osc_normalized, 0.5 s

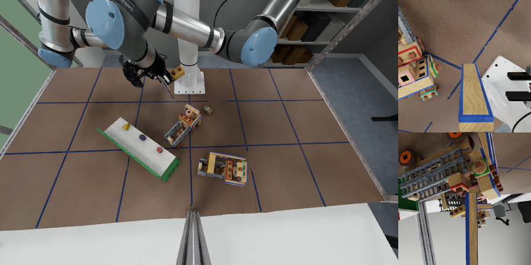R 317 -141 334, 80 54 -26, -49 84 23, 30. L 387 -87 403, -45 27 -85, -80 -54 26, 32. Camera 857 1 809, -41 7 -91, 6 100 5

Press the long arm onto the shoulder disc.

[0.032, 0.044, -0.143, 0.000, 0.000, 0.000, 0.31, 0.000, 0.000, 0.000, 0.000, 0.000, 0.000, 1.00]
